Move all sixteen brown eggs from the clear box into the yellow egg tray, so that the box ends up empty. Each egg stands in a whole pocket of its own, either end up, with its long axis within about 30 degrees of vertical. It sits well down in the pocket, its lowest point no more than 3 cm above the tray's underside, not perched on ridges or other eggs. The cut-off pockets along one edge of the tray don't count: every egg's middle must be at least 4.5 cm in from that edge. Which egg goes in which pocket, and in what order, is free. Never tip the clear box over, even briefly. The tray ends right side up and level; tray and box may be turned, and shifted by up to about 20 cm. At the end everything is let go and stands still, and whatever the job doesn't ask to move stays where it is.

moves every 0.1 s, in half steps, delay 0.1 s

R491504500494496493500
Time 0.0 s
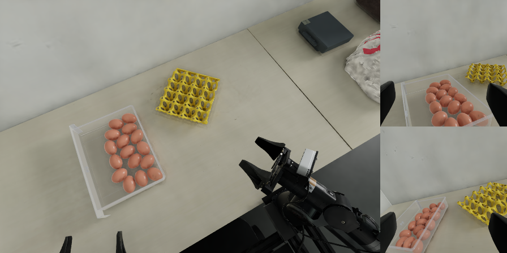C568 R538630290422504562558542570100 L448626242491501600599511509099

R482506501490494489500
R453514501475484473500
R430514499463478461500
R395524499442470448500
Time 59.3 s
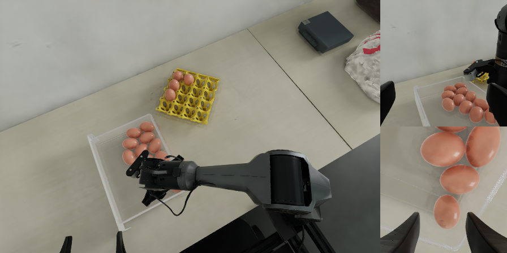C568 R482669275502600507560493580049 L448626242491501600599511509099

R512502492501498494500
R512502492501498494500
R511502496
R508500497
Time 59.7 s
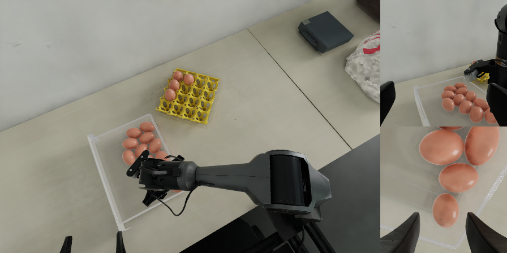C568 R483669275504600507560492580049 L448626242491501600599511509099

R505500498
hold
hold
hold
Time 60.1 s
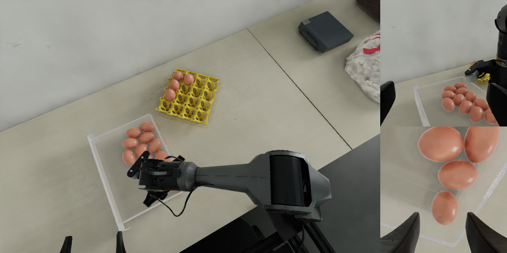C568 R484669274505600507560491580049 L448626242491501600599511509099

hold
R502512496500496500500
R503526493500492500500
R502548495499490502500
R499566497499488502500
R497568501499490502500
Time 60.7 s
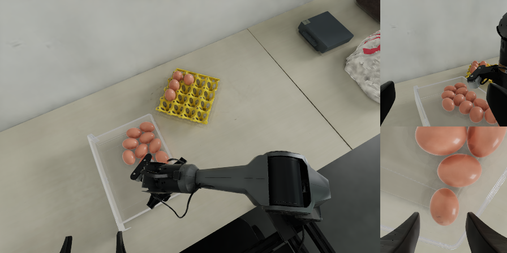C568 R486673273507600507558490581049 L448626242491501600599511509099

R498560504500494504500
R496542505
R498532504
R501522503
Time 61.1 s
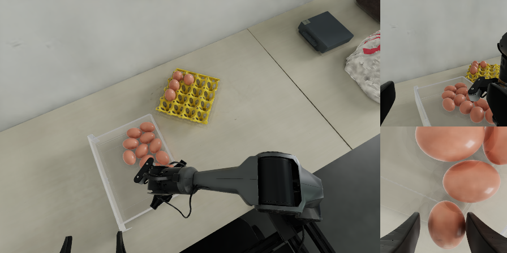C568 R485681273503600507555492583049 L448626242491501600599511509099

R506516501
R506514501
R506512501
R507512499
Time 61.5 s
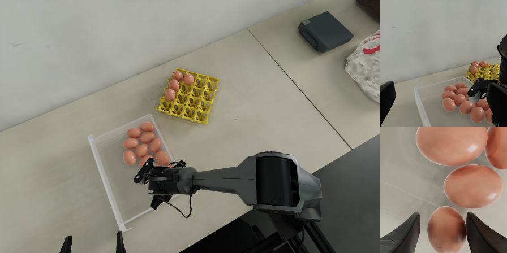C568 R484682274503600508555492583049 L448626242491501600599511509099

R507512499
R507510499
R507508499
R507506499
R507506499
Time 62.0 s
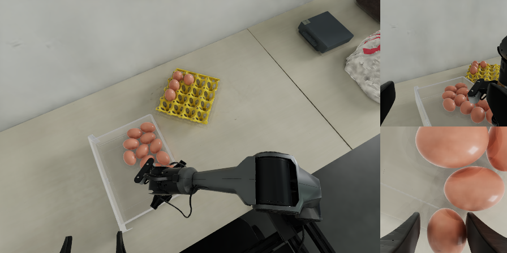C568 R485683274503600508555492583048 L448626242491501600599511509099

R504504500
hold
hold
hold
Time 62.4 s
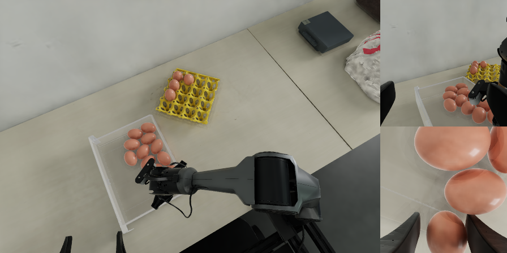C568 R485684274504600508555492583048 L448626242491501600599511509099

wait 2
R500484500
R500470500
R500440500501486498500
R496410500501476498500
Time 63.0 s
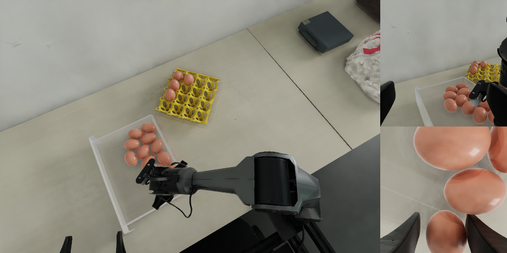C568 R487683274506600507553490584048 L448626242491501600599511509099

R488408503503436497500
R481422509503404497500
R480440515503380497500
R479448521506372496500
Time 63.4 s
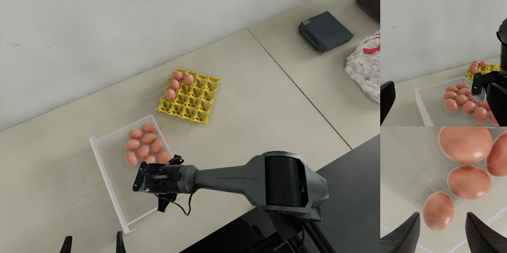C568 R488674274510599508519490598048 L448626242491501600599511509099

R479452528507370499500
R477454531507372499500
R476458533506386501500
R475462535508400501500
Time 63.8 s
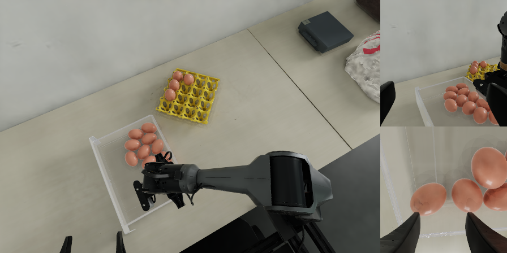C568 R488670277509599513448493585048 L448626242491501600599511509099

R475464537506430505500
R474466539505452509500
R473468530504476511500
R473468521505490513500
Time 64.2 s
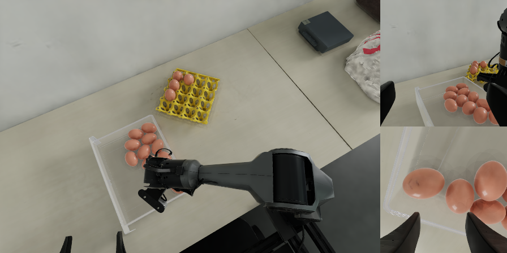C568 R488669281508599515419497558048 L448626242491501600599511509099

R475470513504498515500
R475472511504500515500
R475472511504500515500
R477474512505500513500
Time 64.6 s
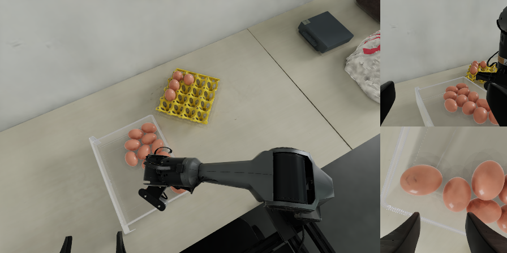C568 R487668282507599515417497556048 L448626242491501600599511509099

R480478511504500511500
R486486507503500508500
R494492504
R497498501
